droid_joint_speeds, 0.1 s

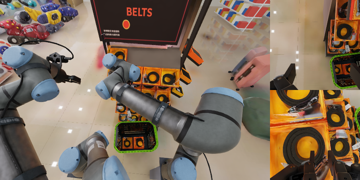R joints -32 -100 -85 -88 55 -199, 535 16 1212, 47 -33 -82, -84 12 -53, 24. L joints -45 -53 -110 -86 71 41, 369 364 1306, 48 1 -88, -1 -100 -2, 88. Camera -48 -45 1777, 64 4 -77, 8 -100 1

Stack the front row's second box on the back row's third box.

[-0.23, -0.23, 0.46, 0.15, -0.09, -0.66, 0.73, 0.00, 0.00, 0.00, 0.00, 0.00, 0.00, 0.00]
